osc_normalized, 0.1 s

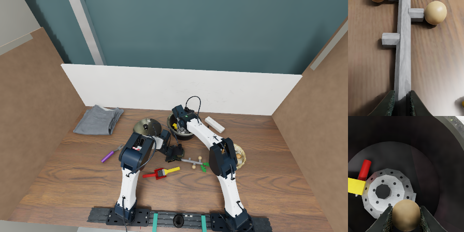R 506 -32 148, 60 -19 -77, -29 -96 1, 23. L 323 5 15, -10 -73 -67, -99 14 -1, 14. Camera -84 45 882, 67 1 -74, 5 -100 2

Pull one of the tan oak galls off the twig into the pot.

[0.000, 0.000, 0.000, 0.000, 0.000, 0.000, 0.72, 0.000, 0.000, 0.000, 0.000, 0.000, 0.000, 1.00]
